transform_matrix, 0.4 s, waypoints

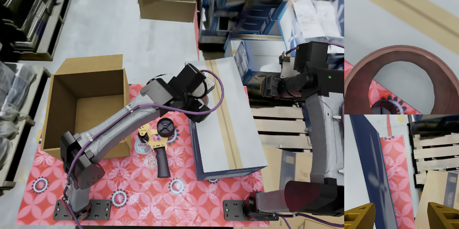R 364 -350 272, 48 -6 -87, -12 -99 0, 47. L 340 -92 215, 36 -45 -81, -77 -64 2, 85. Camera -7 2 850, 43 -2 -90, 0 -100 2
right matrix: 0.869 -0.115 0.481 0.364 -0.099 -0.993 -0.060 -0.350 0.485 0.004 -0.875 0.272; gripper: 0.047
left matrix: 0.528 -0.769 0.362 0.340 -0.620 -0.640 -0.454 -0.092 0.581 0.016 -0.814 0.215; gripper: 0.085

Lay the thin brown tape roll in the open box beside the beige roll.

left matrix: 0.490 -0.817 0.306 0.333 -0.621 -0.573 -0.535 0.075 0.612 0.072 -0.788 0.251; gripper: 0.044
